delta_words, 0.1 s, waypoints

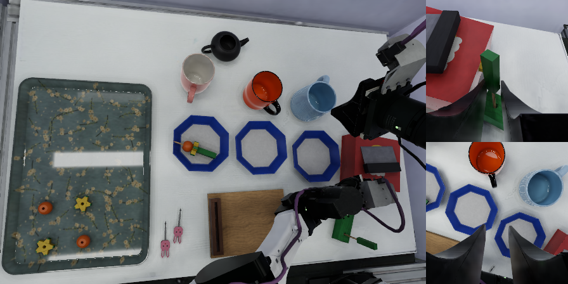R 348 434 140, -24 77 59, 93 0 38, 26. L 551 623 -31, 100 5 7, 8 -19 -98, 16. Camera 708, 21 97 15, 98 -21 0

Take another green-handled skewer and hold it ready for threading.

R near 1 tipaway 0 open 1 L left 1 up 30 away 2 tipaway 1 tipright 2 close 16
